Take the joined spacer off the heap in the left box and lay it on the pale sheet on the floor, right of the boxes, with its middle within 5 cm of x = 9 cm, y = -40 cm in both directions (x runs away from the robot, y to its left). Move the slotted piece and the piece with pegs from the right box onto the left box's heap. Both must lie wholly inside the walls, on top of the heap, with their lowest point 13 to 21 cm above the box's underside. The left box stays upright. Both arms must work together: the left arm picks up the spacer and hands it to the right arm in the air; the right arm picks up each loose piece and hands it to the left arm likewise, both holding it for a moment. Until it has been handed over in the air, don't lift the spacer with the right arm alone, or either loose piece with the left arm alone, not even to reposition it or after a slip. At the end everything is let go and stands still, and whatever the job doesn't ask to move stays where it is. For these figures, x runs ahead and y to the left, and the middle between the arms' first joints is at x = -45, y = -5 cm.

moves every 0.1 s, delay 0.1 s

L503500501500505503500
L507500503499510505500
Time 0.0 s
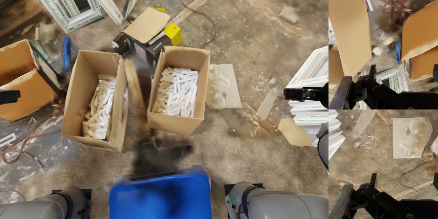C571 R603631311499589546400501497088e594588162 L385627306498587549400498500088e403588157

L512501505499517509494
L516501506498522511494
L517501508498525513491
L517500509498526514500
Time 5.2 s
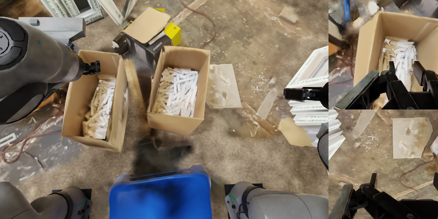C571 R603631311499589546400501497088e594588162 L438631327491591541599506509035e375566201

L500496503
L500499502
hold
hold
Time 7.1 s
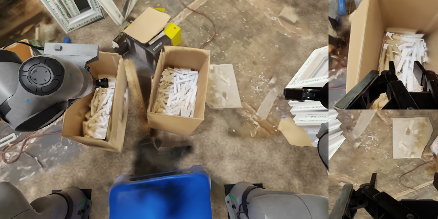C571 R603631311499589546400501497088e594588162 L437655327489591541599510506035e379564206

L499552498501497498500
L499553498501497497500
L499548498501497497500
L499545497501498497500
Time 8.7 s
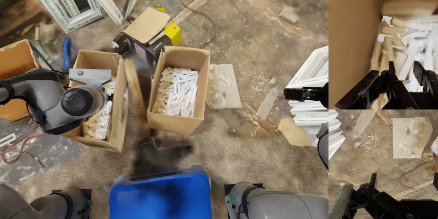C571 R603631311499589546400501497088e594588162 L436687328488590541599511506035e394561221

L502512493500497496500
L502509492500498496500
L502507493500498496500
L502505493500498496500
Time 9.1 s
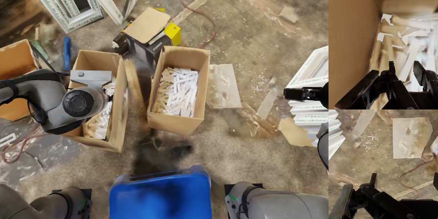C571 R603631311499589546400501497088e594588162 L436689328488590541599511506035e395561223

L502505493500498497500
L502505493500498497500
L501505493500498497500
L501504494
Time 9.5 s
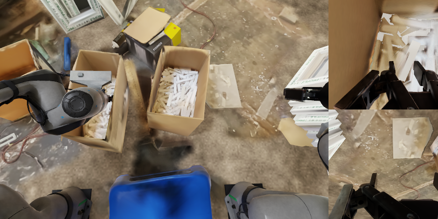C571 R603631311499589546400501497088e594588162 L436689327489590541599509507035e396561223

L501503495
L501501496
L501501497
L501501497
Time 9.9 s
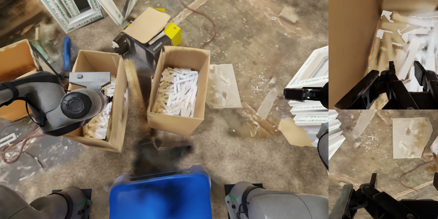C571 R603631311499589546400501497088e594588162 L436690327490591541599507509035e396561223

L501501497
L500501497
L500501497
L500501497
L500501497
L500501497
L500501497
L500502497
L500504497
L500504497
L500504497
L500504497
L500504497
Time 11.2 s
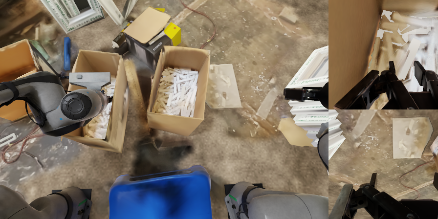C571 R603631311499589546400501497088e594588162 L436690327490590542599507509035e396561223

L500504497500500500464
L500504497500500500464
L500504497499500500465
L498504497499500501481
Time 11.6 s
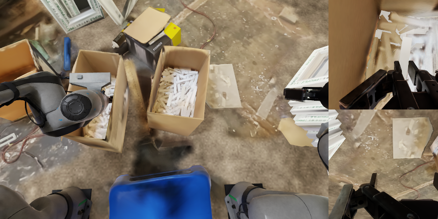C571 R603631311499589546400501497088e594588162 L437690327491590542599506509016e396561223

L496504498499500501486
L497504498499500501486
L497504498499500501486
L497504498
L497504498
L497504498
L497504498
L497496498
L497488498
L497473498
L497458498
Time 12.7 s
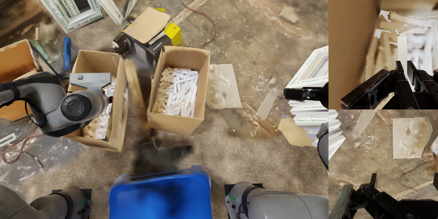C571 R603631311499589546400501497088e594588162 L437690326490590542599507509014e395561222

L498452499
L499442501
L499437502
L500435503
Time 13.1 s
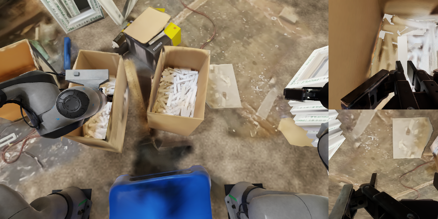C571 R603631311499589546400501497088e594588162 L436681325488590541599508510014e390561215

L501433504
L502432504
L503433504
L504448503
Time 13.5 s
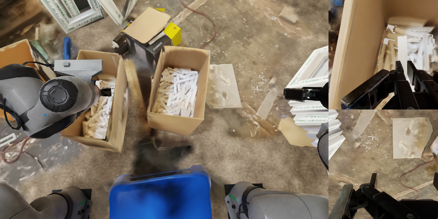C571 R603631311499589546400501497088e594588162 L435666325488590542599509510014e383563207

R495500502498501503500 L504448502498501496490
R490500504496502506500 L504447501496500495490
R485500506494503509500 L504441501495499494490
R486499506494503508500 L504450502496500494490
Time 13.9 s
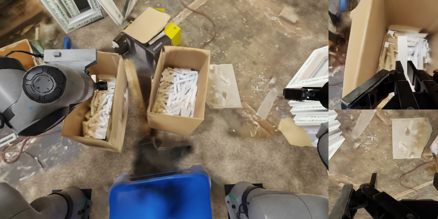C571 R603632312498589546400500497088e594588163 L435655326489590541599507512014e379565203

R481496509491504511500 L506448501495499491490
R475495511489505515500 L507447500493498488490
R473494512489505515500 L507447500492497487490
R469493516486506518500 L513446503491495483490
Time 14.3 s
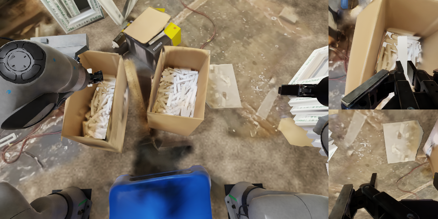C571 R598632313492591540400491501088e595583167 L436644326492592537599501516014e377566202

R465494518484507520500 L519448504489494480490
R462494519483508523500 L528457506487493477490
R461494521482508523500 L535466509487493476490
R461493521482508524500 L541474512486492477490
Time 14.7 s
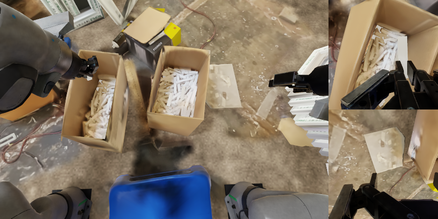C571 R589632316477593529404473510088e598576177 L441633326507595529595485527014e375566204

R461493521481508523500 L544480515486491477490
R462492521481508523495 L546481517486490478490
R462492520482509523495 L547480518486489478490
R462491520482509523494 L547478520487489477490
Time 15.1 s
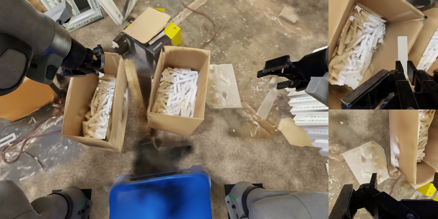C571 R579632321458589516414455523086e601569190 L452631327526595518587469539014e377564210

R462491520482508523500 L547477521488488476490
R462491519482508523500 L546477521489488476490
R462490520482508522500 L546476521489488476490
R462491520482508522500 L546475521489488476490
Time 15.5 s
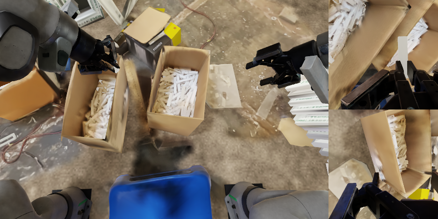C571 R569632324441581508426443536082e602565200 L462629329542590510575459552014e380563216

R462490520482508522500 L546475521489488476490
R462491520482508522500 L546475522489487476490
R463491520482508522500 L546475522489487477490
R463490520482508522500 L545474523490487477490
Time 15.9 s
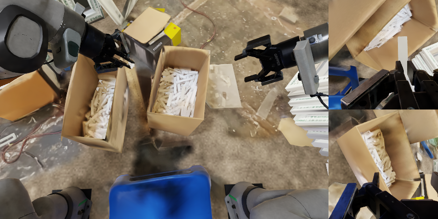C571 R557631329424564500446435554082e602562212 L476627332562578505555452568014e384562221

R463490521482508523500 L545474523490487476490
R464490521482507523495 L545473523490487476490
R464491521482507522495 L544474523490488476490
R465491521482507522495 L543474524491488477490
